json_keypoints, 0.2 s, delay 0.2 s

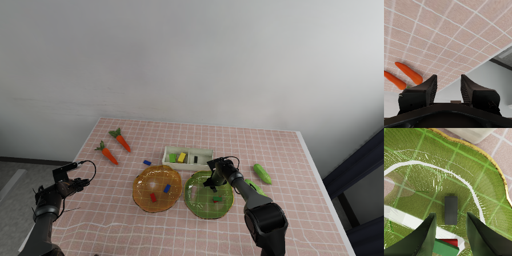R 381 -153 47, 13 6 -99, 45 -89 0, 34. L 281 468 142, 50 28 -82, -50 86 -1, 36. Camera -41 -44 903, 68 3 -73, 7 -100 3
{"right": {"points": [366.2, -159.8, 165.4, 369.3, -128.6, 46.5, 393.6, -176.7, 46.7]}, "left": {"points": [221.7, 433.8, 240.3, 267.2, 491.9, 141.6, 295.4, 443.4, 142.0]}}

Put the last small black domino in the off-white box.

{"right": {"points": [368.3, -160.5, 156.0, 370.4, -128.3, 37.3, 394.8, -177.3, 37.0]}, "left": {"points": [221.7, 433.7, 240.2, 267.1, 491.9, 141.5, 295.4, 443.4, 141.8]}}
